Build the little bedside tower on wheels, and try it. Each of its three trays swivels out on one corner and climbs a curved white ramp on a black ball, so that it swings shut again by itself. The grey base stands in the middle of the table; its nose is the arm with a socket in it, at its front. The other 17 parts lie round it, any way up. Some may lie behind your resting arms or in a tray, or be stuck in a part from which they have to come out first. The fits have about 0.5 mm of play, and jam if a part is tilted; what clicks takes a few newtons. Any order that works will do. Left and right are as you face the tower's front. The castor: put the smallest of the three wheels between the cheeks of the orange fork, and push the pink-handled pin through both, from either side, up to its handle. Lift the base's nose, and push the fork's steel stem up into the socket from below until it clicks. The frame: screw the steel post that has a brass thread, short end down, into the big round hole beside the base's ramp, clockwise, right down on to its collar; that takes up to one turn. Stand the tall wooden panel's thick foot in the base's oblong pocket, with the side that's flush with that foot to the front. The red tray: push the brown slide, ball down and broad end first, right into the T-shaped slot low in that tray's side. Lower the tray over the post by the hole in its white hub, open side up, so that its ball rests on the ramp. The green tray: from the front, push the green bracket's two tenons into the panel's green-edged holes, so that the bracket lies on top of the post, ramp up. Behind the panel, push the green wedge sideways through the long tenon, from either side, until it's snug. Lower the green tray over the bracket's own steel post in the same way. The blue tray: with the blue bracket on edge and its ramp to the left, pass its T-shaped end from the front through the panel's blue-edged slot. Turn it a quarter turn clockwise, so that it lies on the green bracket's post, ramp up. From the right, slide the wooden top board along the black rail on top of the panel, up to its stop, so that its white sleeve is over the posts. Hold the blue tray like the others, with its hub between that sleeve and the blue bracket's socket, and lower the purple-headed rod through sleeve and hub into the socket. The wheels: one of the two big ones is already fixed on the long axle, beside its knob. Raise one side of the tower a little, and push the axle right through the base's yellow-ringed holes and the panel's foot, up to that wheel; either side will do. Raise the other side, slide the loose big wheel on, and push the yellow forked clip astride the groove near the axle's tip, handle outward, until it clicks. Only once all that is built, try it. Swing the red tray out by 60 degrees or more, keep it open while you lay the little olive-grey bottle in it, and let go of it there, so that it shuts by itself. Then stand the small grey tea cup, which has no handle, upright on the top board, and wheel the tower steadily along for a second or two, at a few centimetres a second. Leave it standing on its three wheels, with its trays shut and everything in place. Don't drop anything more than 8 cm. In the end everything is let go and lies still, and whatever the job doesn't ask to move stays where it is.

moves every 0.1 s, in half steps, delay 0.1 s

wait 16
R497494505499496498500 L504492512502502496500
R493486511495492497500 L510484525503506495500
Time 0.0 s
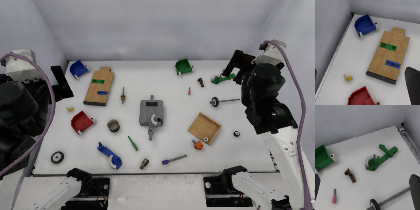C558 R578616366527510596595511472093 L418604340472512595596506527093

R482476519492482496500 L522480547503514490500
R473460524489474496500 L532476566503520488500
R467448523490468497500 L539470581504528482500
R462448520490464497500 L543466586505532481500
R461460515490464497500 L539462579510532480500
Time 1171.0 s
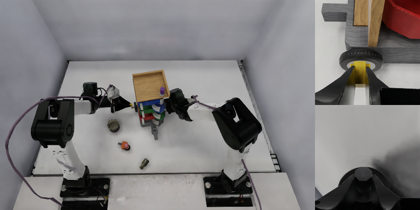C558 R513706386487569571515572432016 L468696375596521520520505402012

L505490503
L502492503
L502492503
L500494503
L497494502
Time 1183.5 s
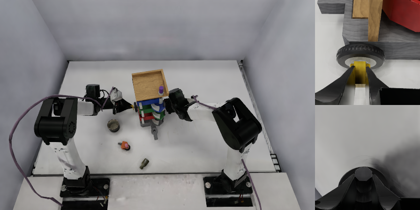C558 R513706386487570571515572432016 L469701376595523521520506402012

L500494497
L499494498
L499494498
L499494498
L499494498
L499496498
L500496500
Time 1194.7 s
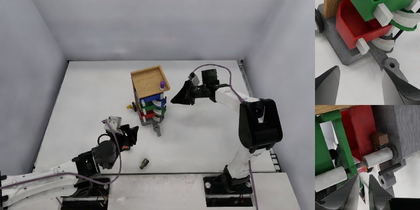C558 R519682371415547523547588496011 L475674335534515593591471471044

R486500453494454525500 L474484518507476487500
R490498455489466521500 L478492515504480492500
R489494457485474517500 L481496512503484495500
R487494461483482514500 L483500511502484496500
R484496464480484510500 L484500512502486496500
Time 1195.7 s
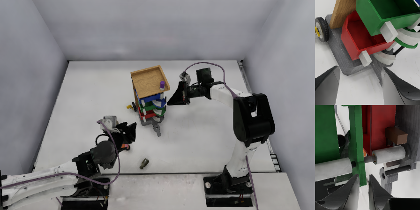C558 R514681367407536507537592516011 L473671337527510596591464478044

R498506471474492505500 L484498512503486498500
R498506471474492505500 L486498511503486498500
R498506471474492505500 L486498511503488498500
R498506471474492505500 L486498511503486498500
R498506471474492505500 L485498510503486498500
R498506471474492505500 L486498511503488498500
R499506473475492504500 L486498511503486498500
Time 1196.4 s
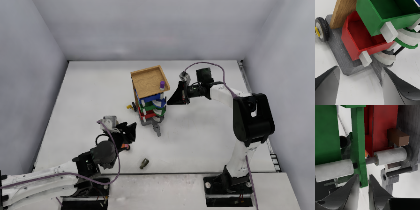C558 R513681368406535506535592516011 L473671337527510596591464479044

R500502474478494502500 L486498511503486498500
R502498480483496501500 L487498510503488498500
R502496486487498500500 L485498510503486498500
R501496489490498500500 L486498511503486498500
R501496489490498500500 L486498511503488498500
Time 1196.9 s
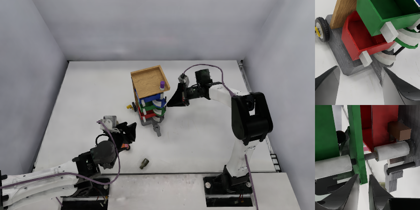C558 R513682366406533502533594512011 L473671337526510596591464479044

R501496489490498500500 L484498512503486498500
R503498490492500499500 L485498510503488498500
R503498490492500499500 L487498510503488498500
R503498490492500499500 L487498510503488498500
R503498490492500499500 L487500510503488498500
R503498490492500499500 L487498510503488498500
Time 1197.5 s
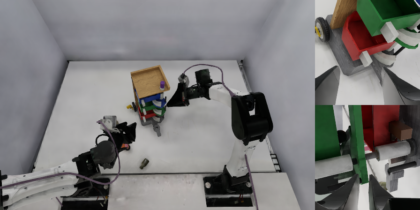C558 R513682366406533502533594511011 L473671337526510596591464479044

R503498490492500499500 L486498508503488498500
R503498490492498499500 L486500508503488498500
R503498490492498499500 L485500510503488498500
R503498490492500499500 L486502511503488498500
R501498492493500498500 L486502511502488499500
R502500493494500499500 L487502510502488499500
R502500493 L487500510503488498500
R502500493494500499500 L487500510503488498500
R502500493494500499500 L487500510503488498500
R502500493 L486500508503488498500
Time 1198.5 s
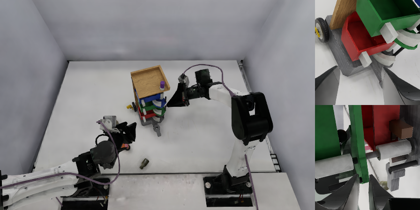C558 R513682365406533501533594510011 L473671337526510596591463479045

R502500493 L486500508502488499500
R502500493 L485500510502488499500
R499494498494496499500 L485502510502488499500
R495488504496494498500 L486504508502488499500
R489488509494494499495 L487504510502488499500
R486494508496496501495 L487504510502488499500
R487504503493496501493 L485504510502488499500
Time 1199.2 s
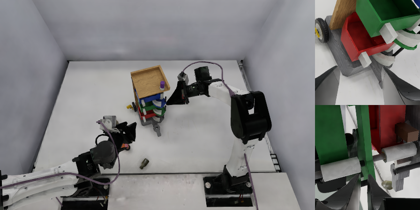C558 R512679367406533500533594509005 L473671337526509596591463479045

R485506504493496501500 L486502508502488499500
R485504510496496501500 L486502508502488499500
R485500510496496501500 L487504510502488499500
R485500510496496501500 L485504510502488499500
R485500510496496501500 L485502510502488499500
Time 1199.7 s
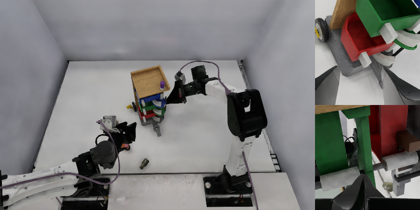C558 R509680368406533497532594508000 L473671337526509596591463479045

R489500506494496499500 L486502508502488499500
R494500502 L487504510502488499500
R498506497 L487504510500488500500
R499512493 L486502508502488499500
R499516493498500501500 L486502508502488499500
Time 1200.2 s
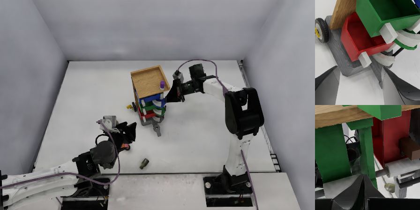C558 R508680369406533495532594507000 L473671337526509596591463479045

R499514493 L486502508502488499500
R499514493 L486504511503488500500
R498512494 L485504510503488500500
R499510496 L485504510502488499500
R499510493 L486502508502488499500
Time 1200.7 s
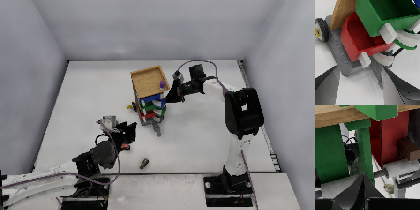C558 R508681369405532496532594507000 L473671337526509596590463479045

R499510493 L487502510502488499500
R499512493 L487504510501488502500
R499512493 L485502510502488499500
R499512493 L486500508502488499500
R501512492 L486500508502488499500
R501512492 L487504510501488502500
R499510493 L486504511503488500500
R501508494 L486502511502488499500
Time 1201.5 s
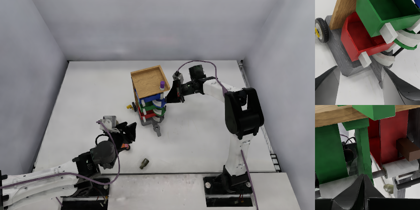C558 R508681369405532496532595507000 L473671337526509596590463479045

R499506496 L486500508502488499500
R501506494 L486500508502488499500
R502506496 L486502508502488499500
R501508494 L486504511503488500500
R502506496 L486504511503488500500
R502508496 L486504508502488499500
R502506496 L486500508502488499500
R502508496 L486502508502488499500
R501506494 L485504510503488500500
R498512494496500498500 L485504510501488502500
R494518492 L485502510503488500500
R492520493 L486502508502488499500
R494522492495500497500 L486504508500488500500
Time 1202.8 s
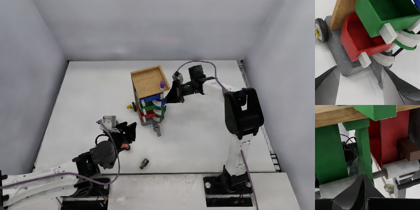C558 R507681369405532495532595507000 L473671337527509596590463479045

R496522495 L486504508501488502500
R496524495 L486504511501488502500
R496524495 L486504511501488502500
R496524495 L485504510501488502500
R499514498500500497500 L486502508502488499500
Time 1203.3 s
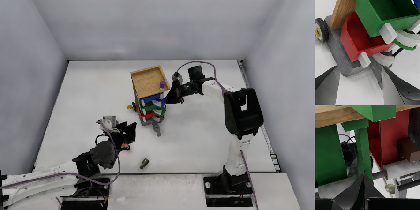C558 R507681368405532495532595506000 L473671337527509596590463479045

R501506502502500499500 L486502508502488499500
R501504502 L486504508501488502500
R501504502 L485504510501488502500
R501506502 L485504510501488502500
R501504502 L485504510501488502500
R501504502 L487504510501488502500
R501506502 L487504510501488502500
R501504502 L486502508502488499500
R501504502 L488500507502490499500
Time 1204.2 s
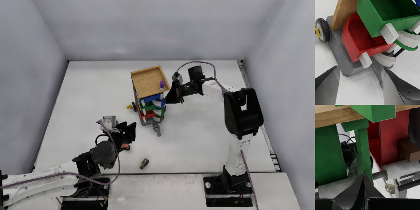C558 R507682369405532495532595506000 L473671337526509596591463479045

R501504502 L488498507503490498500
R501504502 L489498509502490499500
R501504502 L489500509502490499500
R501504502 L491498507502490499500
R501504502 L489498506502490499500
R501504502 L491498507502490499500
R501504502 L489498509503490498500
R501504502 L489498509503490498500
L491498507503492498500
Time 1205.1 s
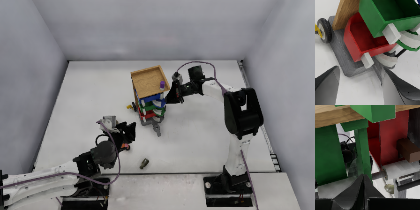C558 R507682369405532495531595506000 L472671338525509596591464480045

L489498506502492499500
L489498506502492499500
L489500506502492499500
R495498497 L491502507500492500500
R491496492 L491504507500492500500
R492496493 L491502507500492500500
R491498492 L489502506500492500500
R488498491 L489502506502492499500
R488498491 L491502507500492500500
R487500490 L491504507501492502500
R484500490 L491502507500492500500
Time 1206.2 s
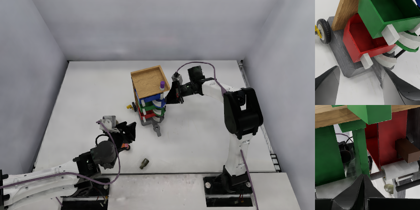C558 R507682368405532495532595506000 L472671338525509596591463480045

R484500490 L489502506502492499500
R484500490503498498500 L489500506502492499500
R484502490 L489502506500492500500
R487500490 L491504507500492500500
R487500490 L491504507501492502500
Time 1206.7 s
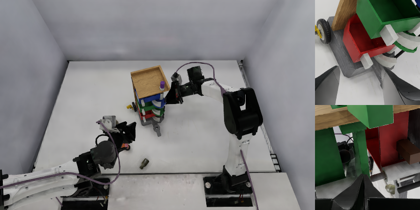C558 R506682368405532494532595505000 L472671338525509596591463480045

R487500490 L491504507501492502500
R487500490 L489502506502492499500
R488500494 L489500506502492499500
R490500497 L489500506502492499500
R490500497 L491502507500492500500
R490500497 L491502507500492500500
R490500497 L491502507500492500500
R490500497 L489502506500492500500
R490500497 L489502506502492499500
R490500497 L489500506502492499500
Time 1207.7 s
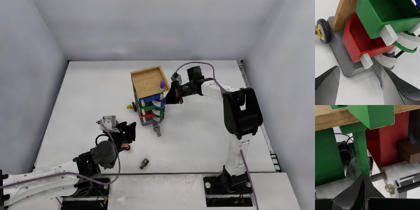C558 R506682368405532494532595506000 L472671338525509596591463480045

R492500499 L489500506502492499500
R492500499 L491500505502492499500
R492500499 L491500505502492499500
R492500499 L492500506502492499500
R492500499 L492500506502494499500
R492500499 L494500505502494499500
R494500499 L494498505502494499500
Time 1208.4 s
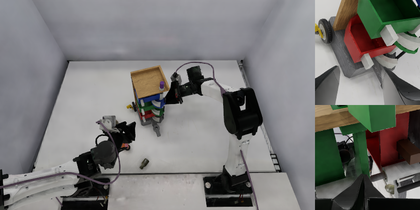C558 R506682368406532494532595506000 L472671338524509597591463481045

R497500500 L494498505502494499500
L494498505502494499500
L494498505502494499500
L494498505502494499500
L494498505502494499500
L495496504
L497496502
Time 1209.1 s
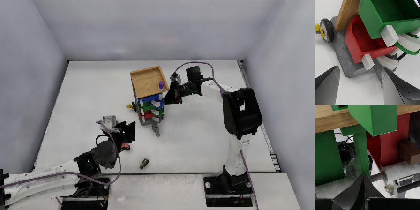C558 R505682368406533494532594506000 L471671338522509597592464482045

L498496501
hold
hold
R516500508498500501500
R534500514
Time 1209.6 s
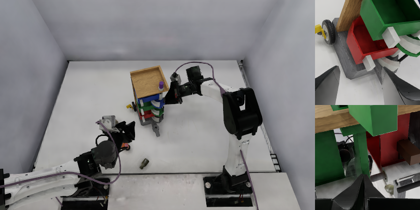C558 R505682368406533494532594506000 L471671338521509597592464483045

R554498536497502502500
R573494554492504503500
R571490548491506505500
R570484559488508507500
R554478559486506508500
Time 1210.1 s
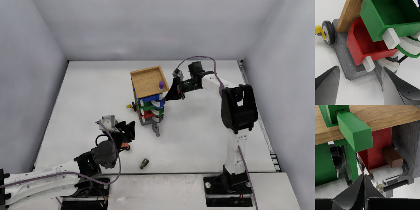C558 R510684375407536495535593508000 L471671339521509597592463484045

R545474569487506510500
R540476550487506513500
R538480539487506510500
R534482537490508510500
R528480542495506509500
